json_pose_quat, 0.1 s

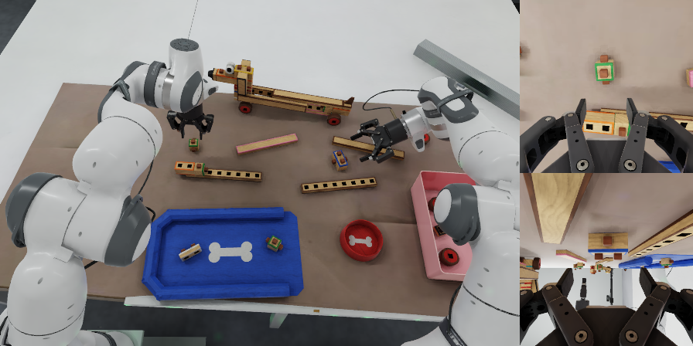R 656 -301 66, -22 83 -51, -97 -26 0, 87. L 644 244 105, -6 9 -99, 3 -99 -9, 55. Camera 0 -1 975, 51 1 -86, 6 -100 2
{"right": {"position": [0.656, -0.301, 0.066], "rotation": [0.302, -0.688, 0.529, 0.394], "gripper": 0.087}, "left": {"position": [0.644, 0.244, 0.105], "rotation": [0.047, -0.998, -0.019, 0.028], "gripper": 0.055}}

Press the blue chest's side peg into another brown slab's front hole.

{"right": {"position": [0.652, -0.301, 0.069], "rotation": [0.302, -0.687, 0.528, 0.398]}, "left": {"position": [0.662, 0.248, 0.104], "rotation": [0.013, -0.998, -0.063, 0.012], "gripper": 0.056}}
